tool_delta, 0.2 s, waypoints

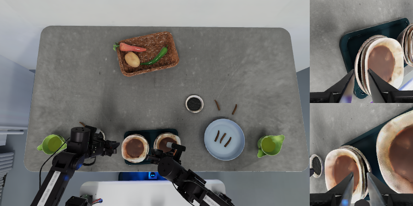R 7 743 -72, -48 78 41, 76 60 -24, 18. L -159 759 -45, 59 79 14, 80 -57 -18, 19. Camera 853, 1 98 18, 100 -1 0

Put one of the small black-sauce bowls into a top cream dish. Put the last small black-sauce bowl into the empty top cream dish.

R557531485498499507501 L493469482501507485501
